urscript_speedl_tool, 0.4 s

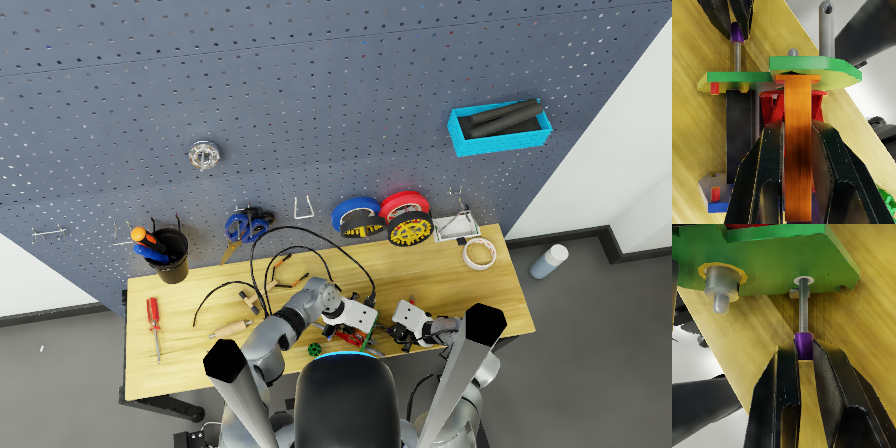R 141 1104 256, -66 72 20, 41 12 90, 9. L 50 1057 250, 45 87 -21, -42 0 -91, 13. Camera 1128, 1 90 43, 100 -1 0

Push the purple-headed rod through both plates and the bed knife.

speedl(in_tool([0.002, 0.000, 0.002, 0.01, 0.00, 0.01]), a=5) # right
rq_move(255) # right
speedl(in_tool([0.000, 0.000, 0.000, 0.00, 0.00, 0.00]), a=5) # left
rq_move(255) # left
